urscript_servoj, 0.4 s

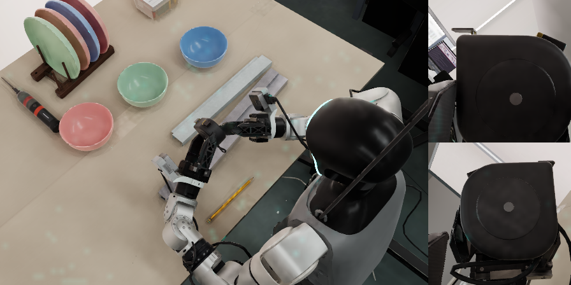R joints -40 -58 63 -18 110 -22 28, 281 -16 159, 51 80 31, 64 -11 -76, 71. L joints -28 25 5 3 -76 49 -45, 297 33 169, 32 -85 41, -65 11 75, 58. Camera -67 399 1026, 35 -37 -86, -73 -68 0
servoj([-0.6980, -1.0209, 1.0968, -0.3122, 1.9265, -0.3783, 0.4937]) # right
rq_move(33) # right
servoj([-0.4937, 0.4293, 0.0951, 0.0452, -1.3348, 0.8618, -0.7832]) # left
rq_move(74) # left

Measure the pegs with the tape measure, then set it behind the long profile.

servoj([-0.7196, -1.0085, 1.0938, -0.3241, 1.9235, -0.3790, 0.4549]) # right
rq_move(30) # right
rq_move(202) # left
